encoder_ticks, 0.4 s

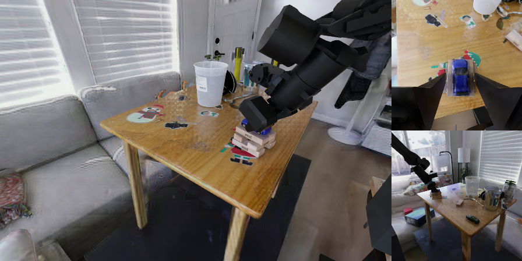R joints 27 105 66 -27 21 40, 392 131 60, 50 -15 -85, -30 -95 -1, 54. Camera 306 515 264, 48 -71 -52, -83 -56 0
2355,3239,2798,1737,2285,2503,54

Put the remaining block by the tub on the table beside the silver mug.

2354,3228,2818,1704,2284,2502,50
